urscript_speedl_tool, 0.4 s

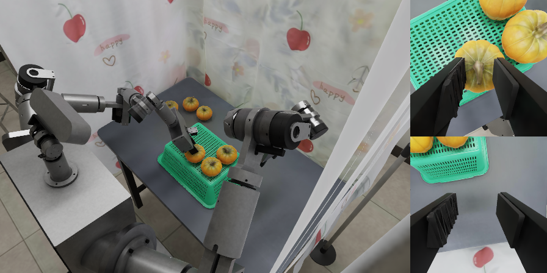R 213 829 607, -11 98 18, 82 -1 58, 47. L -48 888 703, 37 92 10, 27 0 -96, 31. Camera 1065, 0 76 65, 100 0 0

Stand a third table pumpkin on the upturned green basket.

speedl(in_tool([0.000, 0.000, 0.000, 0.00, 0.00, 0.00]), a=5) # right
rq_move(91) # right
speedl(in_tool([0.011, -0.007, -0.026, 0.00, 0.00, 0.00]), a=5) # left
rq_move(90) # left
